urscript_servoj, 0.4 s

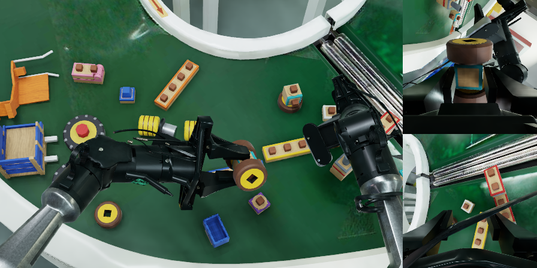R joints 21 121 -108 -22 54 -93, 527 -169 128, 59 -13 -80, -70 -57 -43, 55. L joints -16 93 -64 -83 53 -19, 341 21 225, 30 -90 -31, 59 -9 80, 32. Camera 10 22 1019, 42 9 -90, 20 -98 0
servoj([0.3669, 2.1140, -1.8894, -0.3802, 0.9468, -1.6174]) # right
rq_move(58) # right
servoj([-0.2733, 1.6190, -1.1234, -1.4407, 0.9303, -0.3328]) # left
rq_move(138) # left

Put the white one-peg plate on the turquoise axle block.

servoj([0.3672, 2.1060, -1.8838, -0.4727, 0.8772, -1.6130]) # right
rq_move(56) # right
servoj([-0.2714, 1.6195, -1.1252, -1.4545, 0.9492, -0.3282]) # left
rq_move(255) # left
